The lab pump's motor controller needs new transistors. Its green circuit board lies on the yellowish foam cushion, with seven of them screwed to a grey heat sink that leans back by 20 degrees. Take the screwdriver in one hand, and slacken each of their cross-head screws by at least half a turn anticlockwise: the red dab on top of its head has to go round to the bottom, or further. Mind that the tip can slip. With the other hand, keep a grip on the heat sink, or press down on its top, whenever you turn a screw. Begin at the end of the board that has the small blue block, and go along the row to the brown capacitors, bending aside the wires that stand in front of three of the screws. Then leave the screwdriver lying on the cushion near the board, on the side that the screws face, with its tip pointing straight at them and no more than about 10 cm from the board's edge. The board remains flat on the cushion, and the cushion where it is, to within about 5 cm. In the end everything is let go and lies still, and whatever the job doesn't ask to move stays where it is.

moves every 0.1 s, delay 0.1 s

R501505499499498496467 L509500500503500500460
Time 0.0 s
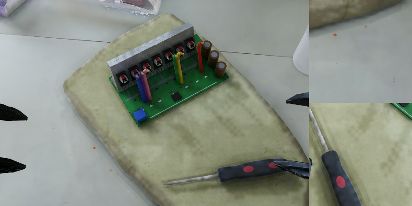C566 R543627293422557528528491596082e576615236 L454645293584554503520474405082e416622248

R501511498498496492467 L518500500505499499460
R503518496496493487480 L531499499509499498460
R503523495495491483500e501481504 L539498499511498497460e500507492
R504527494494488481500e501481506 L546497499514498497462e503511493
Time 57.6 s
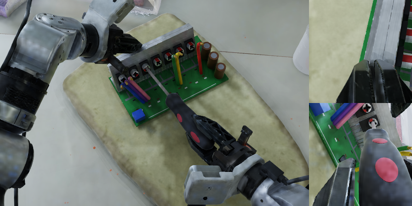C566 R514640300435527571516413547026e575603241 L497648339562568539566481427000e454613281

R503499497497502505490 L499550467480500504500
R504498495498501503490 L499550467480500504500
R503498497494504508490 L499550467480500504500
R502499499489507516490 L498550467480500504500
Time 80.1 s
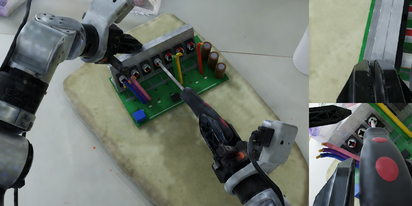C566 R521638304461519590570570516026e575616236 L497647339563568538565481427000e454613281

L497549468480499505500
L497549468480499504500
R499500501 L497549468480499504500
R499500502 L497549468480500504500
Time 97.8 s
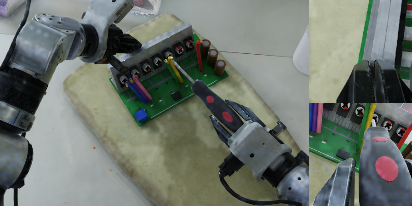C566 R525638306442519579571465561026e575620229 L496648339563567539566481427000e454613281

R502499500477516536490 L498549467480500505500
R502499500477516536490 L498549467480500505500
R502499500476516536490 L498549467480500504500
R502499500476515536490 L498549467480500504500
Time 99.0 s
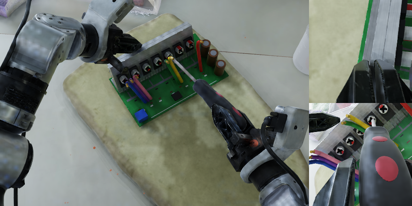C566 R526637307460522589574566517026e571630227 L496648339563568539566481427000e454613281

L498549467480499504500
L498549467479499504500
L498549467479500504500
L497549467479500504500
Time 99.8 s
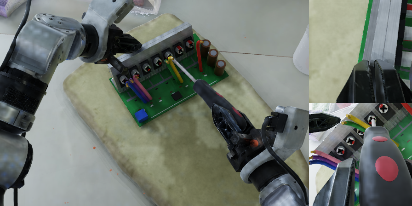C566 R526637307460522589573566516026e571630227 L496647339563568539566481427000e454613281

L498549467479500504500
R500500500500499501490 L497549467479499504500
R500500501 L497549467480500504500
R501500502 L498549467480500504500
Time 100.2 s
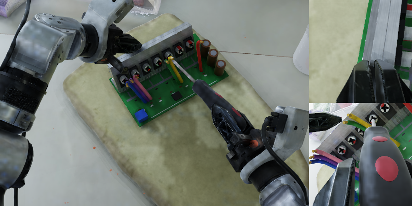C566 R526637307459521589573567517026e571630227 L496647339563568539566481427000e454613281

R501501503 L498549467480500504500
R500500503 L498549468479499504500
R499500503 L498549467479499504500
R498501502502499498490e496507501 L497550467479499504500
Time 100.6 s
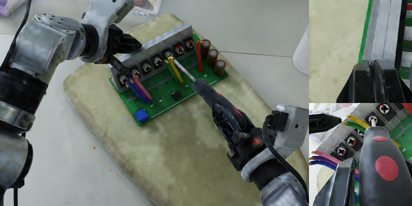C566 R526637308459521589572567517026e571630227 L496648339563568539566481427000e454613281

R498501503503498497490e495508502 L498549467480500504500
R498501502509494487490 L498549467480500504500
R497501502513490479490 L498549467480500504500
R497500501520486470490 L498549467480500504500
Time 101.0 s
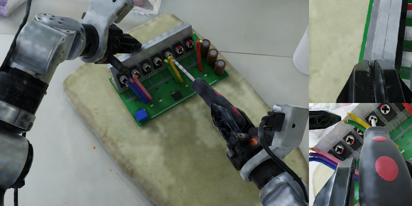C566 R526638308458520588577560523026e570631227 L496648339562568539566481427000e454613281

R497501501523484465490 L498549467479500504500
R497501501525483462490 L498549467479500504500
R497501501525483462490 L498549467479500504500
R498502500525483462490 L498549467480500504500
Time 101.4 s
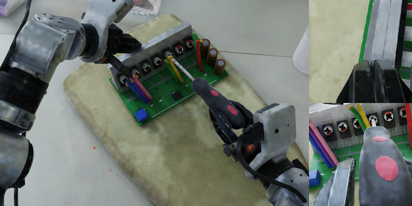C566 R525638308449517584586515549026e573626228 L496648339562568539566481427000e454613281

R498502500525483462490 L499549466480500504500
R498502500526483461490 L499548466480500504500
R498502500526484461490 L498549467479500504500
R499502500526484461490 L498549467479500503500
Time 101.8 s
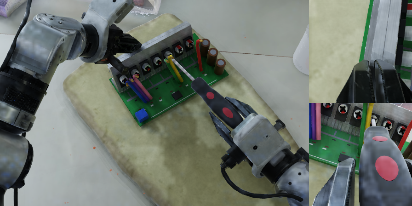C566 R524638307440520578568461562026e574622230 L496648339562568539566482427000e454613281

R499502500525483462490 L498549467479500503500
R499502501525483462490 L499548466480500504500
R499503501525483462490 L498549466480500504500
R500503501521487469490 L498549467480500504500
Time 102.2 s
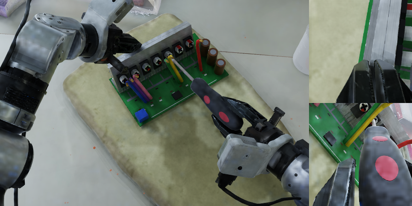C566 R524639307436528571527421555026e575617232 L496648339562568539566482427000e454613281

R500503501516490476490 L498549466479500504500
R500502501506497491490 L498549466479500504500
R501501501499501502490 L498549466479500504500
R501501502497503505490 L498549466479500504500
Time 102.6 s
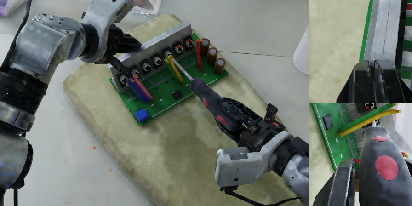C566 R524639306435532569500410543026e576615234 L496648339562568539566482427000e454614281

R501501502497502504490 L498549466479500504500
R501501502 L498549467479500504500
R501501502 L498549467479500504500
R501501502 L498549467479500504500
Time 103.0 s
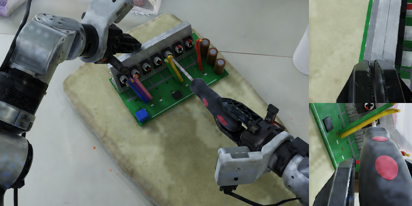C566 R524639306435532569504410544026e576615234 L496648339562568539566481427000e454613281

R501501502 L499549466479500504500
R501501502 L499549466480500504500
R501501502 L499548466480500504500
R501501502 L499549466479500504500
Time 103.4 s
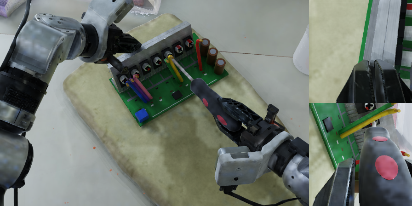C566 R524639306435532569504410544026e576615234 L496648339562568539566482427000e454613281

R501501502 L498549467479500504500
R501501502 L498549467479500503500
R501501502 L498549466479500504500
R501501502 L499549466480500504500
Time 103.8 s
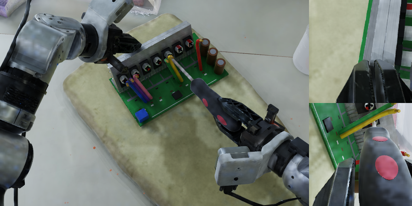C566 R524639306435532569504411544026e576615234 L496648339562568539566481427000e454613281

R501501502 L498549467480500504500
R501501502 L498549467479500504500
R501501502 L498549466479500504500
R501501502 L498549466479500504500
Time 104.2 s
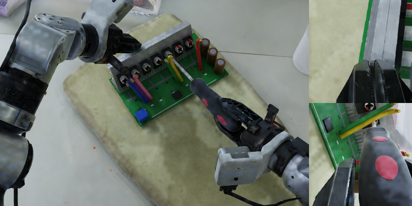C566 R524640306435532569504411544026e576615234 L496648339562568539566481427000e454613281

R501501502 L499548466480500504500
R505500500499498500490 L498549467479500504500
R508499498499495499490 L498549467479500504500
R507499499494499507490 L498549467479500504500
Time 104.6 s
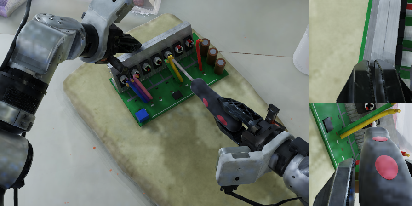C566 R524639306434532568503411545026e576615234 L496648339563568539566481427000e454613281

R504500500489504515490 L498549468480500504500
R502500501481511526490 L498549468480500504500
R501500501477514533490 L498549467480500504500
R501500501474516537490 L498549468480499505500
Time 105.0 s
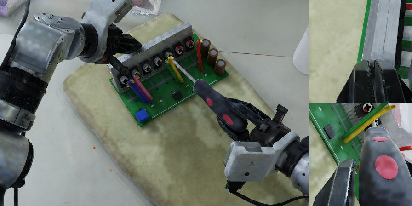C566 R526639306432527569524420555026e576616233 L496648339563568538565480427000e454613281

R501500501474517538490 L498549467480499505500
R500499501474516538490 L497549468480499505500
R500499500474516537490 L498549468480500505500
R501499501474516538490 L497549468480500504500
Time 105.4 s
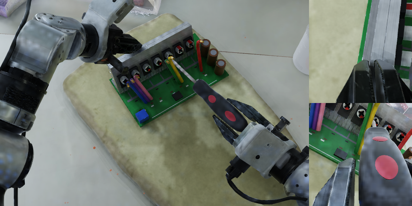C566 R526638306437518576565459564026e575620230 L496648339563568538566481427000e454613281

R501499501474516538490 L498549468480500504500
R500499501474516538490 L498549467480500504500
R500499501474516538490 L498549467480500504500
R500499500474516538490 L498549468480500504500
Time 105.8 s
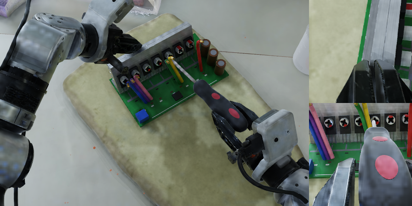C566 R526638307446514583584513552026e574623228 L496648339563568538565480427000e454613281

R500499500475516538490 L498549468480499504500
R500499500479514531490 L498549468480499504500
R500499501483511525490 L498549468481500505500
R500498501491506514490 L497549468480500505500
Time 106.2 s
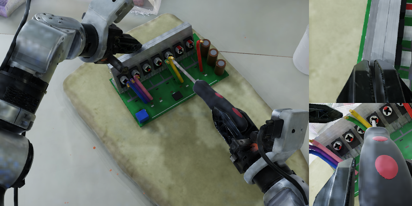C566 R526638307456517588576559527026e572627226 L496648339563568538565480427000e454613281

R500498501496503507490 L498549468480500504500
R499498500 L498549467480499504500
R499498500 L498549468480499504500
R499498500 L498549468480500504500
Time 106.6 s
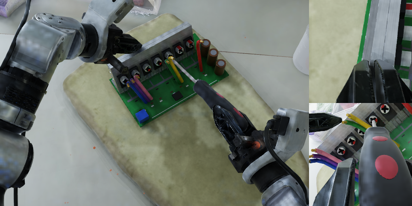C566 R527638307458519589572566520026e571628226 L496648339563568538565481427000e454613281

R499498501 L497549468480500504500
R499498501 L498549468480500505500
L498549468480500505500
L497549468480499505500
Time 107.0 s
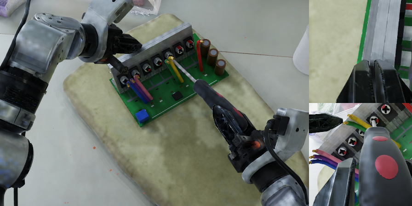C566 R527638307458518589572567520026e571629226 L496648339563568538565480427000e454613281

L498549468481499505500
L498549468481499505500
L498549468480500504500
L497549468480500504500
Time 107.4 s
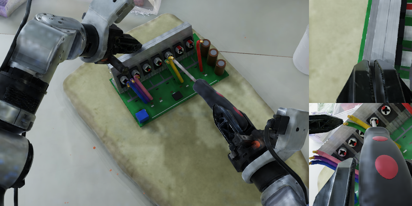C566 R527638307458518589572567520026e571629226 L496648339562568538566481427000e454613281

L497549468480500504500
L498549467480500504500
L498549467480500504500
R501498498499500500490 L498549468480500504500
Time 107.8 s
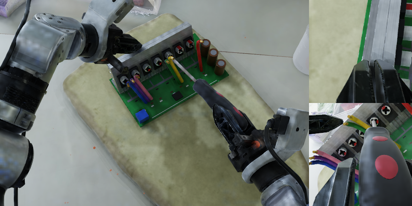C566 R527638307458518589572567520026e571628226 L496648339563568538565480427000e454613281

R502496496498500499490 L497549468480499505500
R504495495 L497549468480499505500
R505498494 L498549468480499505500
R508500498 L498549468480500504500
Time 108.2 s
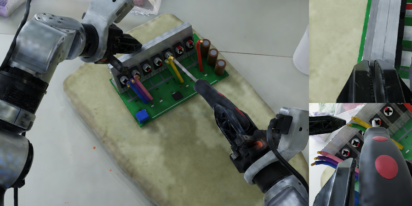C566 R527636306458519589571567520026e572627226 L496648339563568538565481427000e454613281

R510501501 L497549468480500504500
R512502504500500498490e500501498 L498549468480500504500
R514505506e499503498 L498549468480499505500
R512505506500500497490 L498549468480499505500
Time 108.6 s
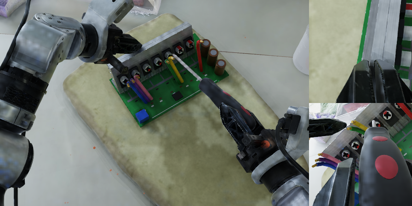C566 R529635307457518589571567521026e573626225 L496648339563568538565480427000e454613281

R510505506500500495490 L498549468480499505500
R507503505500500496490 L498549468480499505500
R505504505500501497490 L498549468480500505500
R504504503e497506500 L498549468480500504500
